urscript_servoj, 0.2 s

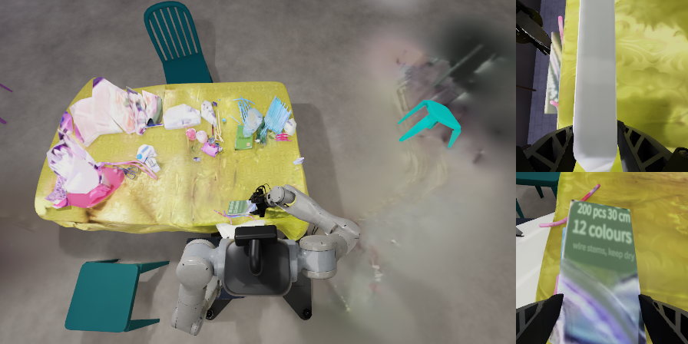R joints -70 -49 38 -115 3 39 50, 275 27 29, 0 64 -77, 100 1 1, 64. L joints -45 74 103 -67 89 -1 72, 127 168 -64, 94 -34 0, 0 -1 -100, 26. Camera -19 -15 1275, 37 0 -93, -5 -100 -2
servoj([-1.2172, -0.8615, 0.6625, -1.9994, 0.0469, 0.6841, 0.8681]) # right
rq_move(56) # right
servoj([-0.7770, 1.2864, 1.8001, -1.1685, 1.5511, -0.0088, 1.2635]) # left
rq_move(173) # left

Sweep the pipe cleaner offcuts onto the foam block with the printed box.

servoj([-1.2542, -0.8409, 0.6650, -2.0439, 0.0439, 0.6950, 0.8482]) # right
rq_move(182) # right
rq_move(255) # left
